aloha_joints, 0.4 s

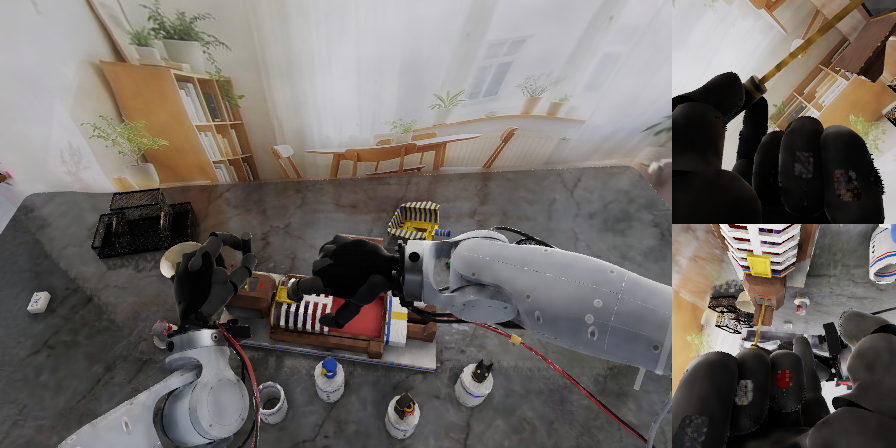R joints -31 -44 1 -94 -43 -23 -17, 396 21 180, -31 53 -79, -62 -74 -26, 37, tips -20 -127 217, -5 -166 203, -6 -114 116, 1 -118 100, 4 -112 83. L joints 79 -54 -35 -96 3 19 68, 490 132 204, 66 -75 -1, 75 66 11, 12, tips -6 158 190, 0 165 181, -14 134 98, -5 130 90, 3 129 80. Camera 93 -19 711, 66 1 -75, -1 -100 -2
[1.383, -0.941, -0.616, -1.671, 0.055, 0.329, 1.186, 0.13, -0.006, 0.158, 0.190, 0.000, 0.165, 0.181, -0.014, 0.134, 0.098, -0.005, 0.130, 0.090, 0.003, 0.129, 0.080, -0.540, -0.764, 0.025, -1.638, -0.752, -0.393, -0.298, 0.39, -0.020, -0.127, 0.217, -0.005, -0.166, 0.203, -0.006, -0.114, 0.116, 0.001, -0.118, 0.100, 0.004, -0.112, 0.083]

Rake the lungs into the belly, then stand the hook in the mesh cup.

[1.374, -0.934, -0.610, -1.727, 0.062, 0.388, 1.175, 0.00, -0.007, 0.158, 0.190, 0.000, 0.166, 0.181, -0.014, 0.134, 0.098, -0.005, 0.130, 0.090, 0.003, 0.129, 0.080, -0.540, -0.764, 0.025, -1.638, -0.752, -0.393, -0.298, 0.41, -0.019, -0.128, 0.217, -0.005, -0.166, 0.202, -0.006, -0.114, 0.116, 0.001, -0.118, 0.100, 0.004, -0.112, 0.083]
